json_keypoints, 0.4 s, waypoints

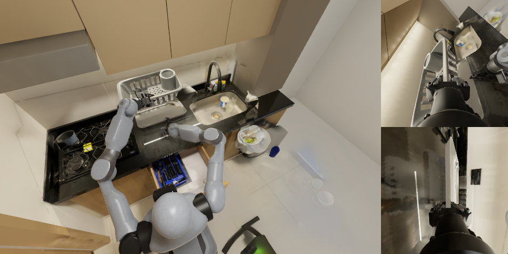R 815 -218 49, 88 -2 -48, 48 0 88, 20. L 769 -157 370, 59 -63 -51, -65 0 -76, 26. Camera -142 -11 1185, 55 -26 -80, -42 -91 0
{"right": {"points": [709.5, -216.4, 107.0, 805.0, -218.3, 31.7, 824.1, -218.3, 66.3]}, "left": {"points": [697.8, -81.5, 431.1, 754.1, -156.6, 352.9, 783.8, -156.8, 388.1]}}

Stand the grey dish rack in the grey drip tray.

{"right": {"points": [710.0, -218.1, 96.0, 804.3, -220.7, 21.1, 815.4, -220.7, 37.8]}, "left": {"points": [697.7, -81.7, 430.9, 762.4, -156.8, 362.6, 775.3, -156.9, 377.9]}}
